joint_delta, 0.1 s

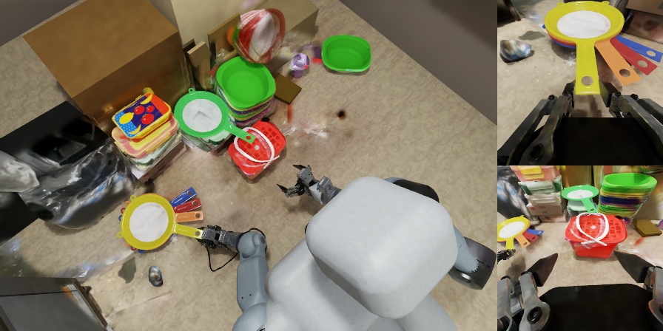R joints -113 73 27 123 11 -13 3, 306 -200 235, 82 13 -56, 15 -99 -1, 101. L joints 72 -78 9 -79 -40 -13 -61, 386 202 58, 66 44 -60, 57 -82 3, 38. Camera 107 162 1449, 25 -22 -94, -66 -75 0

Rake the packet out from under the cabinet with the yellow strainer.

L487508518505483496490516
